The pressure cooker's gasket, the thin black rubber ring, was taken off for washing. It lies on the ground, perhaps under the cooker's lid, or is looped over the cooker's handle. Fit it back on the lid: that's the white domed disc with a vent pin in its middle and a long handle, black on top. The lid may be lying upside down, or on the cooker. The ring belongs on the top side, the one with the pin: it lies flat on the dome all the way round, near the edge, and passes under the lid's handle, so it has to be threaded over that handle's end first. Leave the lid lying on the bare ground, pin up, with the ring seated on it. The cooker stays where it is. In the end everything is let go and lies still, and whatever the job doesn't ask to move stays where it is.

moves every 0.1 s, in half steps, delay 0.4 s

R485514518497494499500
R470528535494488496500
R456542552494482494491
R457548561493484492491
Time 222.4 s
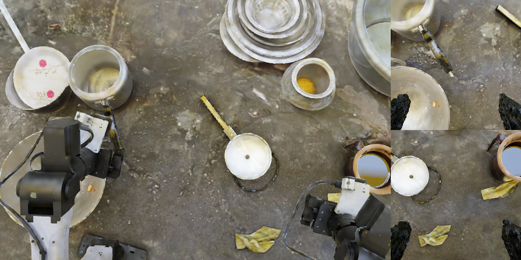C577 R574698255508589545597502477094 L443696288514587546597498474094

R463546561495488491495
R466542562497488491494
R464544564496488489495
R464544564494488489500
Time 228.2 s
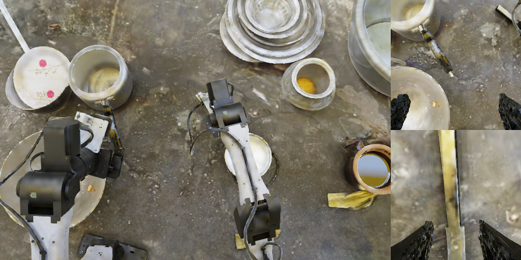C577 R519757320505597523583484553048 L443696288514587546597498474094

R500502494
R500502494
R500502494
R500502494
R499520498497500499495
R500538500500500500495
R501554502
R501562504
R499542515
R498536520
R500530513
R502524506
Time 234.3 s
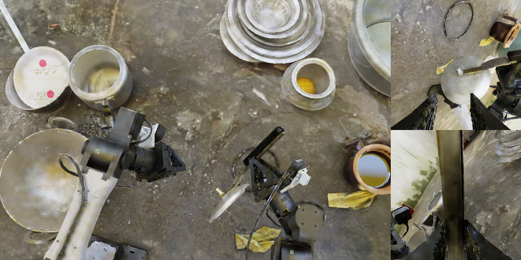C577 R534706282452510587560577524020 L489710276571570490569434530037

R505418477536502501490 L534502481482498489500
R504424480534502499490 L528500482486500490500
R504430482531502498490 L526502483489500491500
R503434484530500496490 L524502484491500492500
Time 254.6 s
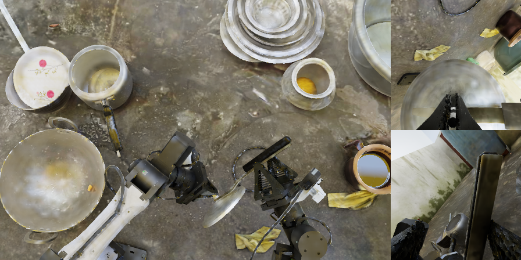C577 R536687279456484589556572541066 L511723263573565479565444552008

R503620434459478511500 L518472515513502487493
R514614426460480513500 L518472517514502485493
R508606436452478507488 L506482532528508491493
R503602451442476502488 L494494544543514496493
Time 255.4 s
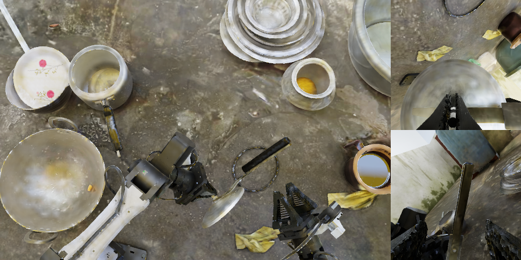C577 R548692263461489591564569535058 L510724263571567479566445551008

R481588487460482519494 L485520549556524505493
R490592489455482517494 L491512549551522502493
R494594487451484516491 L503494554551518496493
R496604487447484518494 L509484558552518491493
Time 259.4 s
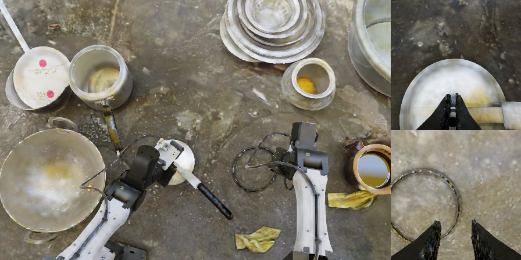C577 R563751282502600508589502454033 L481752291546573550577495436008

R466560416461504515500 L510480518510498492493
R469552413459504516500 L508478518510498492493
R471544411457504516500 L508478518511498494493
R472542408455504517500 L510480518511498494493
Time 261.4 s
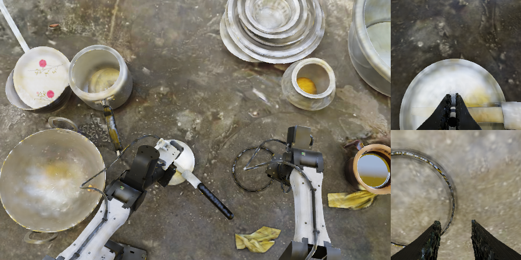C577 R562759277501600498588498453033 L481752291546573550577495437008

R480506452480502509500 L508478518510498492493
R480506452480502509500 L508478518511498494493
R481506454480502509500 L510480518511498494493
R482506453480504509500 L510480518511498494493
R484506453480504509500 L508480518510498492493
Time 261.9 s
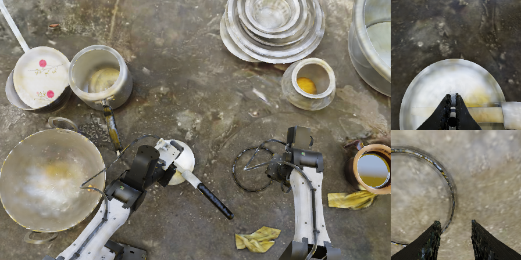C577 R562759277500600497588498453033 L481752291546573550577495437008

R482506453480504509500 L508480518511498494493
R482506453480502509500 L508480518511498494493
R482506453480502509500 L510480518510498492493
R484506453480504509500 L508480518510498492493
R482506453480504509500 L508480518511498494493
R500500500500500500500 L500500500500500500493
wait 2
R495500491
R496500487494500502500 L501496504
R495500485494500502500 L501496504
R496500487494500502500 L501496504
R490514476493512504495 L503496503
R482528466491524505495 L503496503
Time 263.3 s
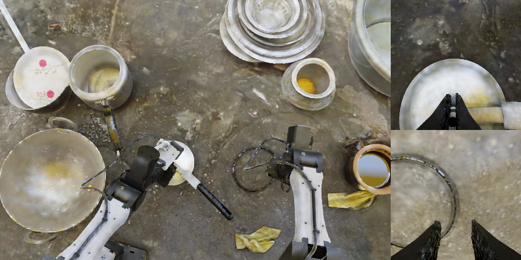C577 R562759278501600500588499453033 L481752291546574549577494437008

R478540459490530508495 L503496503
R478540459490530508500 L501496504
R478530471494526508500 L501496504
R480524479496518508500 L501496504
R482522483496512508500 L501496504
R482520483496508506500 L503496503
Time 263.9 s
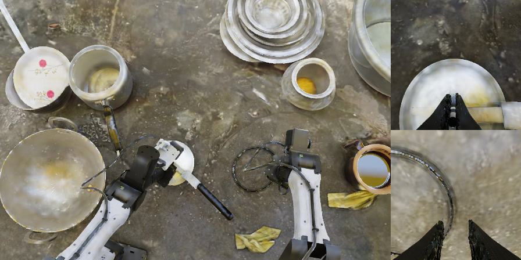C577 R562764275500600497584498446027 L481752291546574549577494437008

R482516483496506506500 L503496503
R483520480494504506500 L503496503
R482522478492504507500 L501496504
R482526478492502507500 L501496504
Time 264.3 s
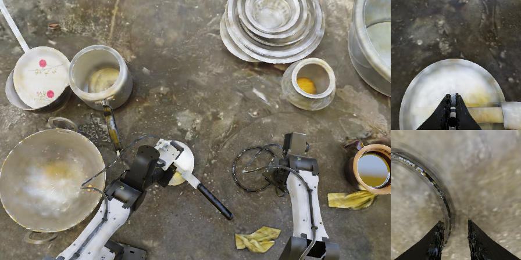C577 R561767274500600498579499439027 L481752291546574549577494437008

R482524477492502507500 L501496504
R482518477492502507500 L503496503
R484516476492502507500 L503496503
R483516474490502508500 L503496503
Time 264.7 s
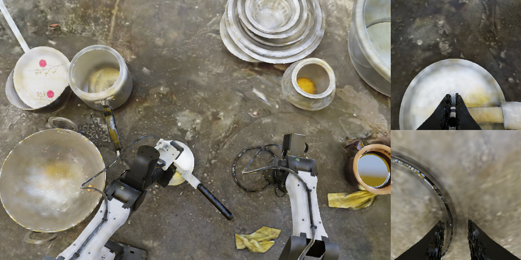C577 R561769275500600499579499438027 L481752291546574549577494437008

R483516474490502508500 L501496504
R483516474490502508500 L501496504
R483516474490502508500 L501496504
R483516474490502508500 L503496503
R483516474490502508500 L503496503
R483516474490502508495 L503496503
R483516474490502508495 L501496504
R483516474489502506494 L501496504
R485514473489502506494 L501496504
R487516475491502505494 L501496504
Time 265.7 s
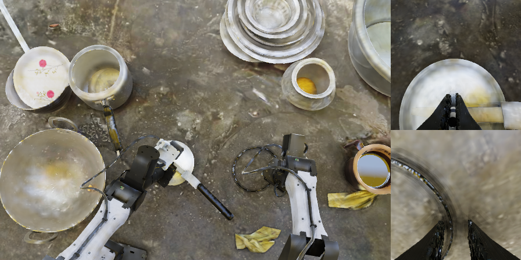C577 R561769275500600499579499438026 L481752291546574549577494437008

R487514475491500505494 L503496503
R487514475489500504494 L503496503
R487514475489500504495 L503496503
R487514475489500506495 L501496504
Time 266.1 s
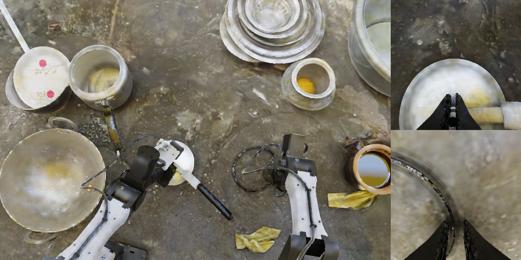C577 R561769275499600500578500438018 L481752291546574549577494437008

R487514475489500504495 L501496504
R487516475489500504495 L501496504
R487514475489500504495 L501496504
R489514474489500504500 L501496504
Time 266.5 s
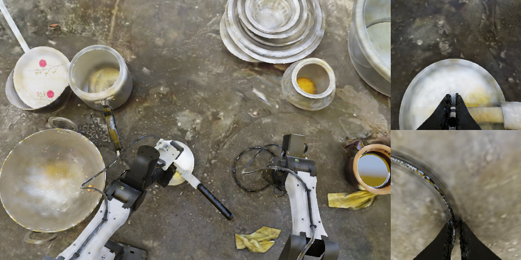C577 R561769275499600500578501438009 L481752291546574549577494437008

R489514474489500504500 L503496503
R489516474489500504500 L503496503
R489516474489500504507 L503498503
R489514474489500504500 L501496504
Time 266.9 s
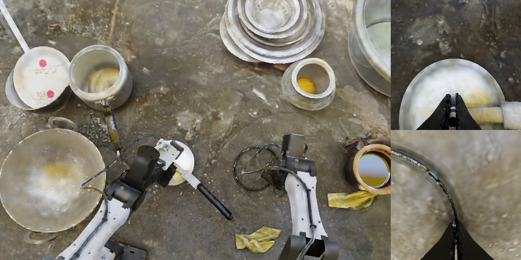C577 R560769275499600500578501438003 L481752291546574550577495437008

R489514474489500504500 L501496504
R489514474489500504500 L501498504
R489514474489500504500 L503498503
R489516474489500504500 L503498501
R489516474489500504500
R489514474489500504500
R489514474489500504500
R489516474489500504500
R489516474489500504500
R489514474489500504500
R489516474489500504500
R489514474489500504500
R489516474489500504500
R489514474489500504500
R491488478491500503500
R492460482495500504500
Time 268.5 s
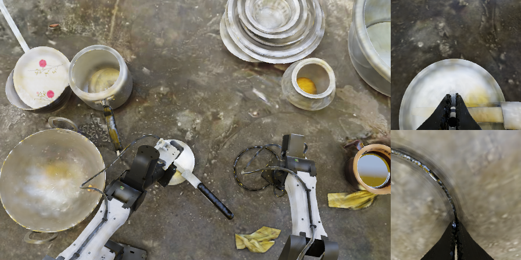C577 R560769275499600500578501438003 L481752291546573550577495437008

R494434487
R495406491499500503500
R498386488504492507500
R499378473511484513500
R491402446509472522500
R488430430507464529500
R479452431508458531500
R472464435511454534500
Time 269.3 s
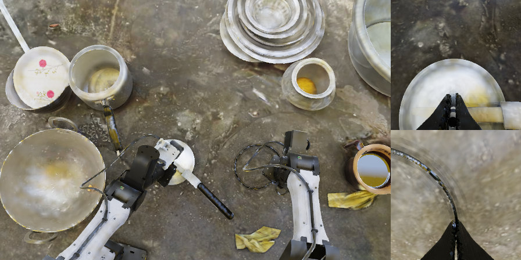C577 R560762275498600500579502439004 L482752291546573550577495437008

R471460451519452534500
R472454459528454533500
R471454463533454529500
R468456468537454528500
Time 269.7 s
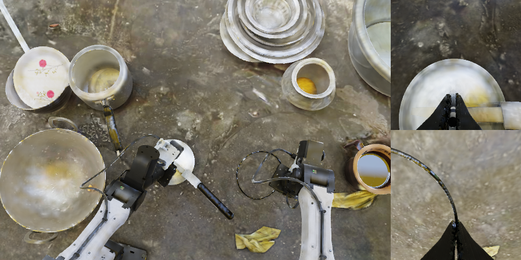C577 R560754269486599504586514451004 L482752291546573550577495437008

R468458473540454527500
R470460478544456525500
R470460480548458524500
R471460482551460521500
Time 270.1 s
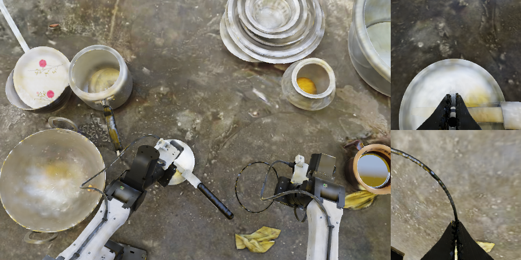C577 R558752263472595509591530471004 L482752291546573550577495437008

R472458484555460520500
R472458486558462517500
R473458488560464516500
R472458490563466513500
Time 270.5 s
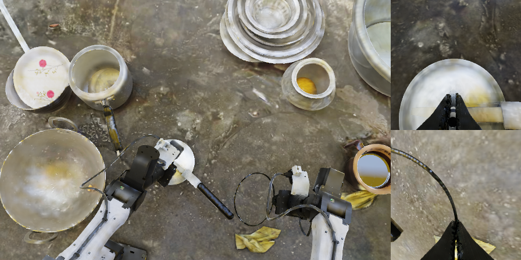C577 R555751258458589516590543493004 L482752291546573550577495437008

R472458492564466510500
R474458492566468508500
R477460493567470505500
R477464493569472505500
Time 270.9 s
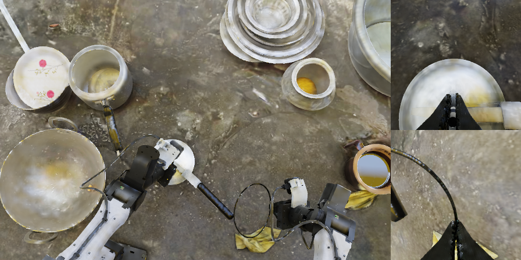C577 R552749254448581526586549516004 L482752291546573550577495437008

R477466493568474503500
R477466495570476502500
R473468501571476500500
R468470506571478498500
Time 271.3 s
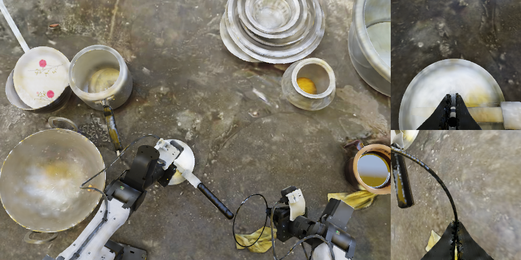C577 R549748251441572537580546538004 L482752291546573550577495437008

R461472523556482498500
R461474536543490496500
R463474542531494498500
R471476539521498501500
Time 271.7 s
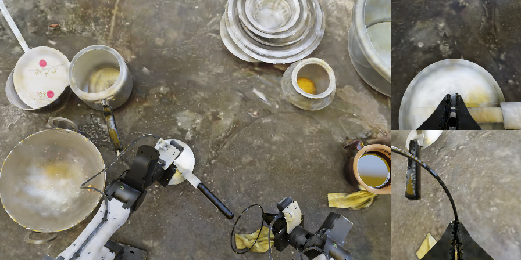C577 R546749248436561547575535557004 L482752291546573550577495437008

R480474536516502503500
R485476530514502504500
R485478524511502503500
R486480521511502501500
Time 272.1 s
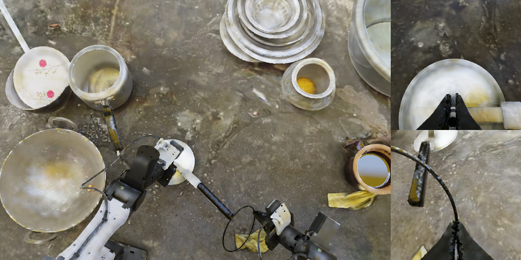C577 R540750250434555551571523566004 L482752291546573550577495437008

R488482521509502501500
R490484520508502499500
R493484517508502499500
R496484512508502497500
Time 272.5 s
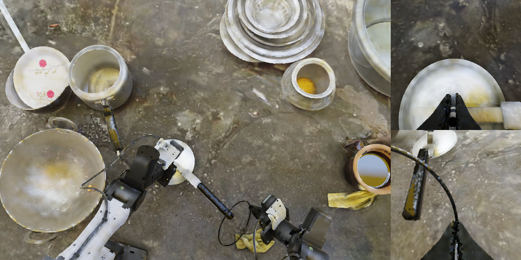C577 R537750254434553553571522567004 L482752291546573550577495437008

R499484509508502497500
R500484506508502497500
R499484504508500499500
R499482504508500499500
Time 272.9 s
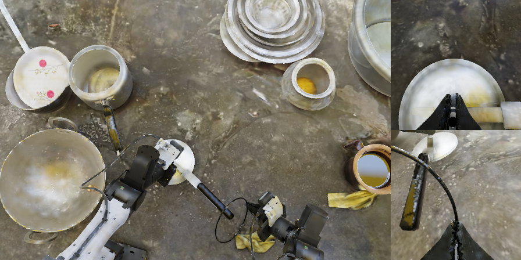C577 R535750256434553553571522567004 L482752291546573550577495437008

R499482504508500499500
R499482503508500499500
R499482503508498499500
R499482503508498499500
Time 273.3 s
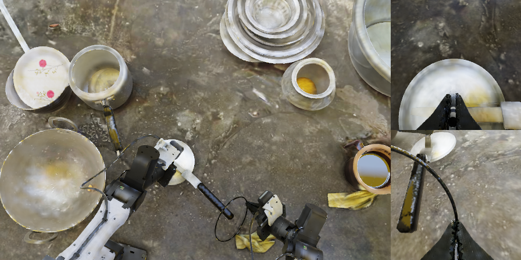C577 R535750256434553553572523566004 L481752291546573550577495437008

R499482504508498499500
R499482503508498499500
R499482504508500499500
R499482504508500499500
R499482504508498499500
R499482503508498499500
R499482503508498499500
R499482503508498499500
R499482503508498499500
R499482503508500499500
R499482503508498499500
R499482503508498499500
R481488519509500495500
R463494535508500491500
R448500553507502489500
R451500569509506489500
R456502578507512489500
R459500581508514491500
R460492585513514494500
R460482591515512495500
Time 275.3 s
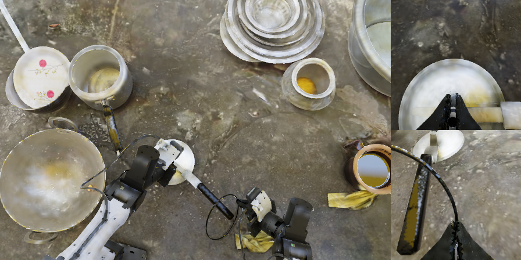C577 R527752259434556550569521569004 L481752291546573550577495437008

R466470589518510496500
R471466583520510498507 L504498499
R483460571523508499500 L515520489503506503493
R492456558523506499500 L519542481509508510493
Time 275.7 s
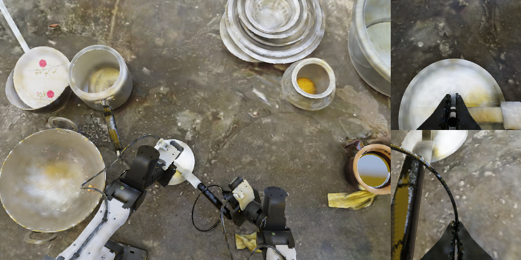C577 R518759265437562547571522567004 L481752291546573551577495437008

R502458544519506500500 L515554482514506516493
R500460538519504500500 L503552497518500523493
R499460536517504501500 L493530517517494520493
R499460534517502501500 L486524521512492517493
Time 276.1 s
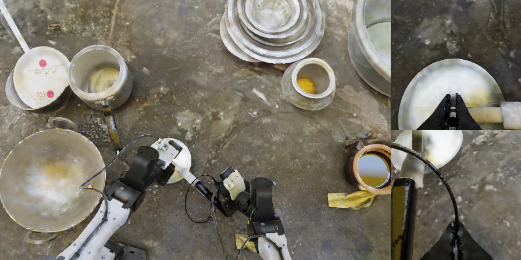C577 R514760271439563548572521566004 L480754291543574552578499437008

R497462530517502501500 L477528514506492517519
R497462530517502501500 L476530510502492518519
R497462530517502501500 L475532506500492519515
R497462528515500501500 L471538501496492520500
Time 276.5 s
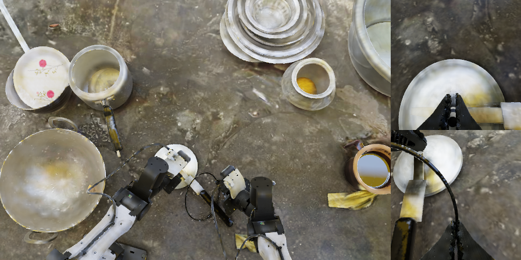C577 R514760272440563550574519565004 L485757288544571554574505433008

R497462528515500501500 L472540499496492520500
R497462528515500501500 L472540499494494521500
R497464528515500501500 L457522478492494521500
R497462528515500501500 L446502459490494522500
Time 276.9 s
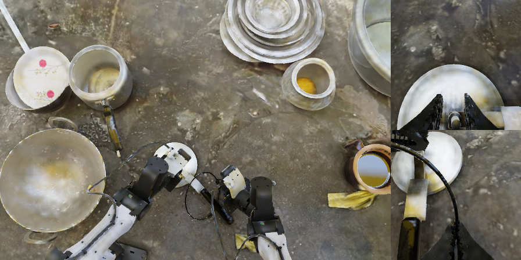C577 R514760273440562550574519565004 L485756290545569557575506434025

R497462528515500501500 L446504459490494522500
R488464535512500498500 L439494461492498520506
R480466542509500495500 L433496463487504517506
R474470549505500490500 L429482462488508515500
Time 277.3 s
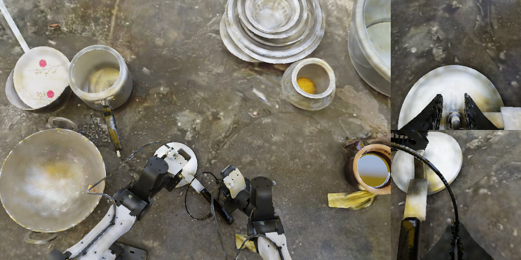C577 R514760273440562550574519565004 L485755289545568558575506434025

R481474538502502493500 L447488467487512513500
R484482535497504491500 L451486461487518513508
R483486533494504489500 L444482459487522511508
R478486537494502487500 L434472459489522510500
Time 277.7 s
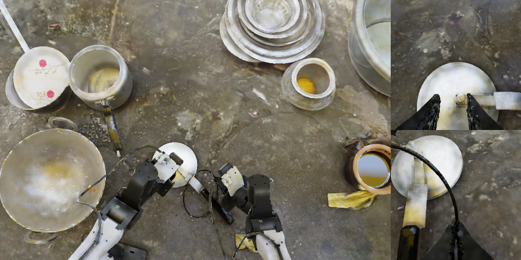C577 R512759275440563550573517566004 L479746286546565560576506435031

R476486537493502485500 L438464453490528508508
R478488535491504484500 L444468445487532506508
R477490533489504485500 L446474440485534507500
R479490532486504484500 L450474437485536505508
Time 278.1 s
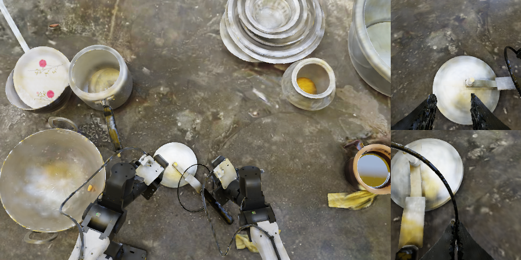C577 R508759279443567548574515566004 L471739283550564559574505433038

R481492532485504480500 L455472433485538501507
R482492529485504480500 L462478435483538499500
R489490518488504483500 L483496440480534498500
R492492513486504484500 L493502441477532495506
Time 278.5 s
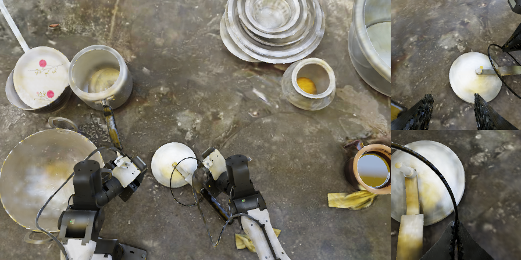C577 R504759284448573544574514566004 L459728281554562557570506428047

R492492515486504484500 L496500442479528494506
R487490519486504484500 L488492449483522493500
R490490516489504485500 L491492454483522493500
R495490510489504487500 L498498454480520492500
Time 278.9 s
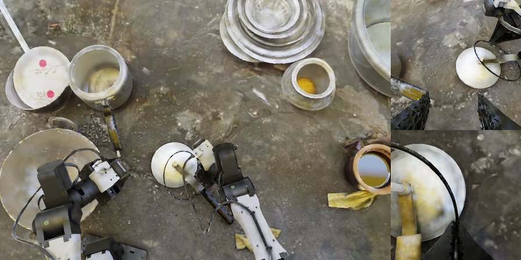C577 R500760288454580538575512565004 L451721278558561553562508422053

R500490506492504490500 L506502460480518492500
R498488507494502489500 L508500461480514492500
R495486510494502489500 L507500464480512490500
R490484514494502489500 L501498466480510490500
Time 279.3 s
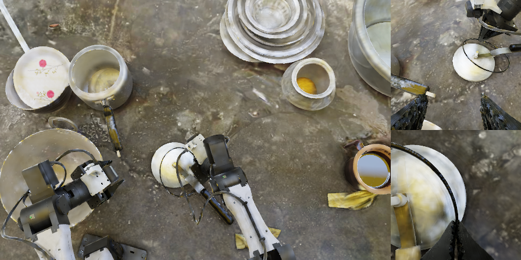C577 R498760290460586533576511564004 L447719275562562549557508418057

R490484514494502489500 L499496466480510490500
R495486510494502489500 L501496466480512490500
R500488506495502491500 L506500467479510488500
R501488504496502495500 L511504469479510488500
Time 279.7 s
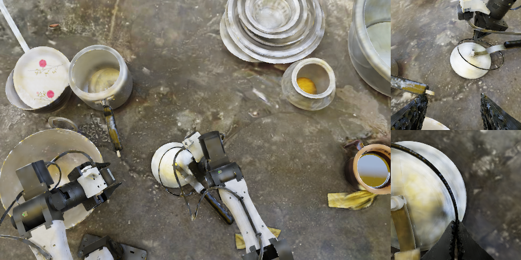C577 R497761291464589529577510564004 L445717274563562546553509416057

R503486503 L515506470479508488500
R502484506 L514504472479506488500
R501482508 L514504472479506488500
R499480509 L512504473479506488500
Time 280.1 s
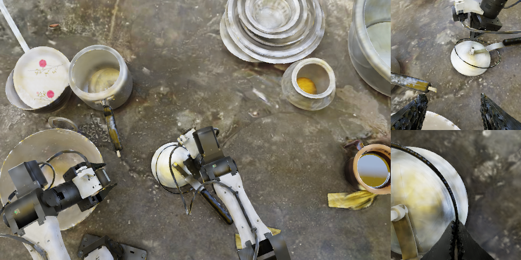C577 R495761292467591526577510564004 L443716273564562545551509415057

R499480511 L513504475479506488500
R501484508 L513504475479504488500
R500488506 L513504475479504488500
R500488506 L513504475479504488500
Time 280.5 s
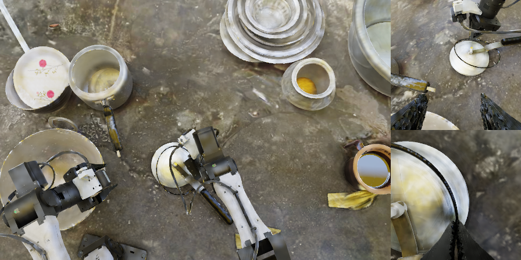C577 R496761291467591525577510563004 L444716272565562544550509414057

R500488506 L513504475479504488500
R500488506 L513504475479504488500
R500486506 L513504475479504488500
R500488506 L511504475482504489500
R500488506 L511502477484502490500
R497490505 L512500479487502492500
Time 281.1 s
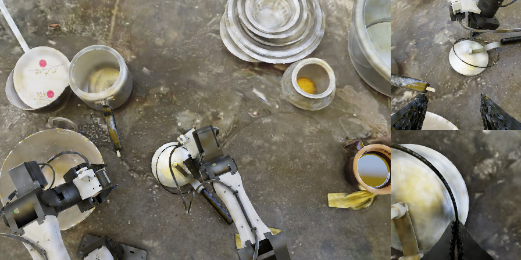C577 R496761292468591525577510563004 L444716272565562544550509414057

R497490505 L512500479489502493500
R497488505 L511500482489502493500
R497490505 L511500482489500493500
R497490505 L509500482489500493500
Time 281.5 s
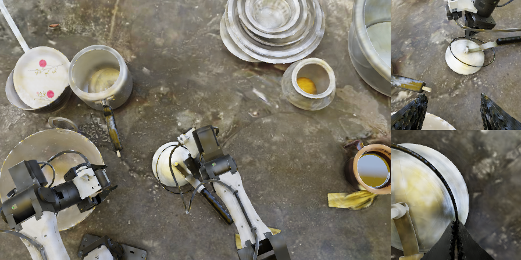C577 R496761292469592525577509563004 L444717272567562541549505413057

R497490505 L509500482487500494500
R497490505 L509500482487500494500
R497490505 L511500482487500494500
R497490505 L511502482487500494500
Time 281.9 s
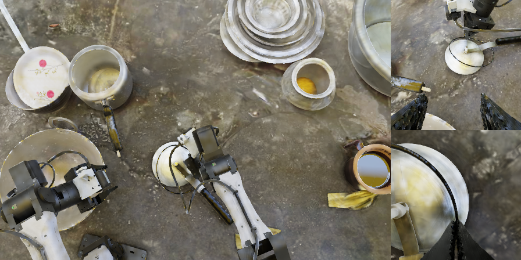C577 R496761292469592525577509563004 L444716271567562541549505413057

R497490505 L511502482487500494500
R497492505 L509502482487500494500
R497494503 L509502482487500494500
R499496503 L511502482487500494500
R498496501 L511502482487500494500
R498496501 L511502482487500494500
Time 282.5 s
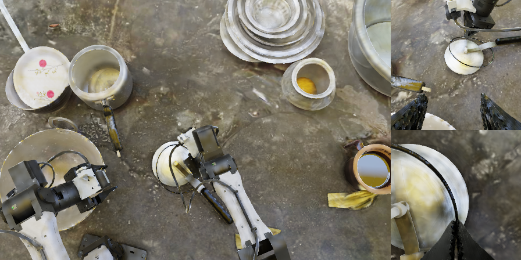C577 R496760292469592525577509563004 L444716271567562541549505413057

R498496501 L509502482487500494500
R498496501 L511502482487500494500
R498496501 L510502484489500493500
R498496501 L508502487490500495500
R498496501 L506502487490500495500
R498496501 L506502487492500494500
